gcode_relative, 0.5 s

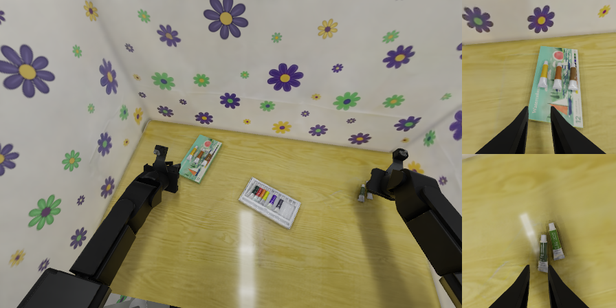R 458 -422 75, 35 -12 -93, -40 -92 -4, 20. L 520 203 93, 79 -23 -58, -29 -96 -1, 25. Base. Camera 214 28 678, 51 -1 -86, 0 -100 1

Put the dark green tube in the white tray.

T1 G91 G1 X1.5 Y-2.0 Z-14.5 A0.1 B3.5 C-0.1 S19.9
T2 G91 G1 X0.0 Y0.0 Z0.0 A0.0 B0.0 C0.0 S25.3
